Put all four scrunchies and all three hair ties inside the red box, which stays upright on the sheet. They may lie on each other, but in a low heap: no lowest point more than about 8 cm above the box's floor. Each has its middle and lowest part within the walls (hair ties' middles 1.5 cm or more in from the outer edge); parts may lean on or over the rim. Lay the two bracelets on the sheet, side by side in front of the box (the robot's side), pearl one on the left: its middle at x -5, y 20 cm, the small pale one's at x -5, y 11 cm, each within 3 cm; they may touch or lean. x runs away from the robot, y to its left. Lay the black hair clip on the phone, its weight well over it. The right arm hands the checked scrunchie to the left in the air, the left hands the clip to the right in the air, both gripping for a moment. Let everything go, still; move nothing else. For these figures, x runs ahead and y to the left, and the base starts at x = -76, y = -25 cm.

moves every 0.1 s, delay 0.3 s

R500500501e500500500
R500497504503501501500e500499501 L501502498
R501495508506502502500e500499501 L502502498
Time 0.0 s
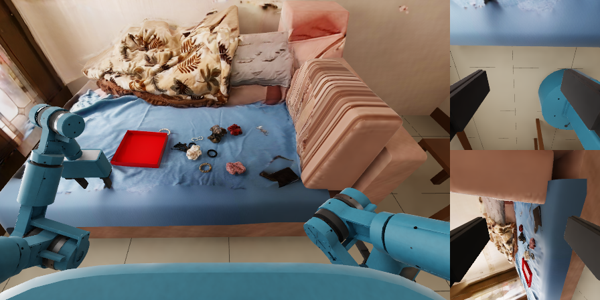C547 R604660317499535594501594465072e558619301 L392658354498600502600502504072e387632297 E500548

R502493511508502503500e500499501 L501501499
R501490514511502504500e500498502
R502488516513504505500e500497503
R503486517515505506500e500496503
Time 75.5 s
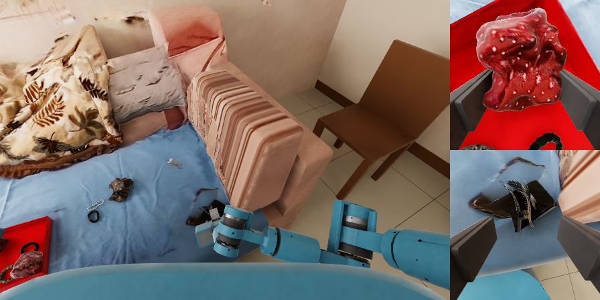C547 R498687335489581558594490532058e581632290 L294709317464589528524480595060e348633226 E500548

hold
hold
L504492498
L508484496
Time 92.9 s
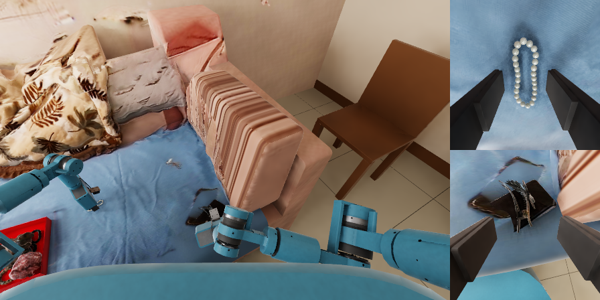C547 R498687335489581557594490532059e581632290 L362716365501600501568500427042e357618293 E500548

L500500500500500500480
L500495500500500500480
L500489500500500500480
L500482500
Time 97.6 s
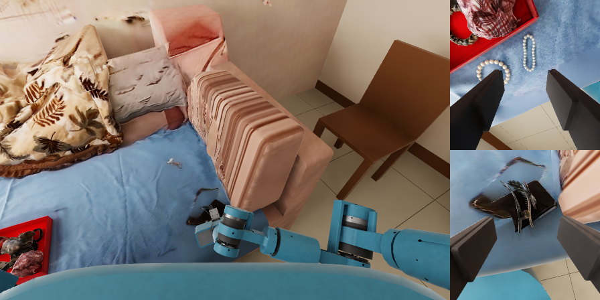C547 R498687335489581558594490532059e581632290 L343692282499600499600501494042e376647222 E500548

hold
hold
hold
hold
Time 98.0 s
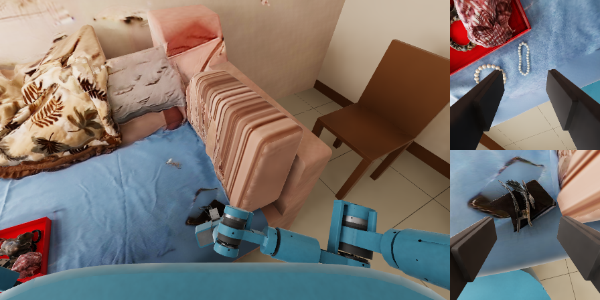C547 R498687335489581558594490532059e581632290 L344690283500600500600500496042e382649229 E500548

hold
hold
hold
hold
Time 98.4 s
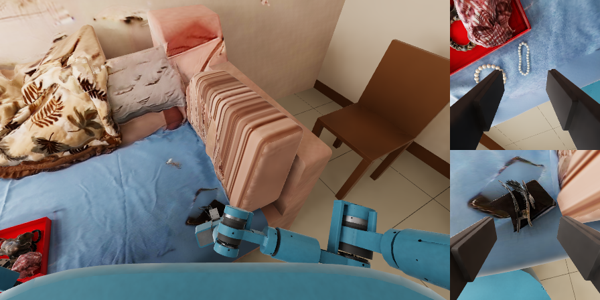C547 R498687335489581558594490532059e581632290 L344690283500600500600500496042e382649229 E500548

hold
hold
hold
hold
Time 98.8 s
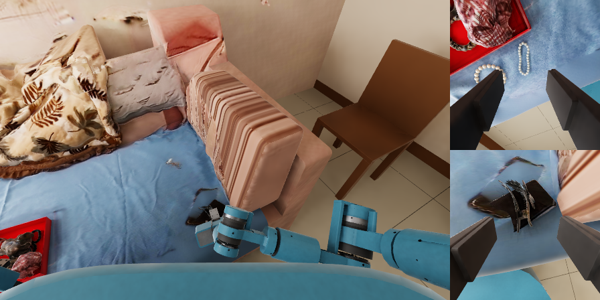C547 R498687335489581558594490532059e581632290 L344691283500600500600500496042e382649229 E500548

done
